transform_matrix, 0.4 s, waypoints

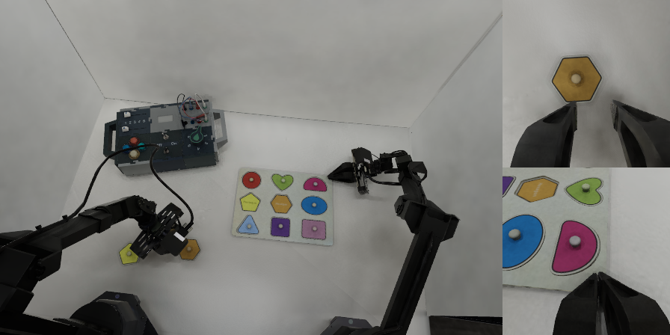R 501 -272 16, -8 85 -52, 100 8 -1, 0. L 225 192 83, -16 -27 -95, -84 54 -1, 30. Camera 61 -32 934, 44 3 -90, 9 -100 1
right matrix: -0.037 0.996 -0.076 0.501 0.520 0.084 0.850 -0.272 0.853 -0.008 -0.521 0.016; gripper: 0.000
left matrix: -0.513 -0.843 -0.163 0.225 -0.799 0.538 -0.269 0.192 0.314 -0.008 -0.949 0.083; gripper: 0.030

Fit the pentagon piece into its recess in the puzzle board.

right matrix: -0.038 0.997 -0.075 0.501 0.519 0.083 0.851 -0.272 0.854 -0.007 -0.520 0.016
left matrix: -0.598 -0.761 -0.251 0.184 -0.707 0.649 -0.282 0.334 0.378 0.009 -0.926 0.055; gripper: 0.032
